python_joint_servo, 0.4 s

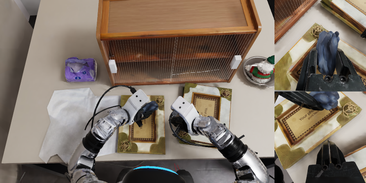R joints -37 -43 35 -16 45 59 24, 291 -38 59, 32 62 -71, 88 -47 -2, 0. L joints -30 36 -20 -18 -33 63 -22, 328 45 65, 52 -62 -59, -76 -65 1, 28. Camera 2 5 860, 44 10 -89, 11 -99 -6
right.servo_j([-0.652, -0.748, 0.615, -0.287, 0.779, 1.026, 0.417])
right.gripper.move(0.000)
left.servo_j([-0.516, 0.636, -0.357, -0.305, -0.569, 1.105, -0.392])
left.gripper.move(0.028)

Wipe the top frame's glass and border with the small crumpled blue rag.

right.servo_j([-0.649, -0.766, 0.619, -0.280, 0.770, 1.012, 0.433])
left.servo_j([-0.191, 0.584, -0.193, -0.632, -0.620, 1.233, -0.128])
left.gripper.move(0.000)
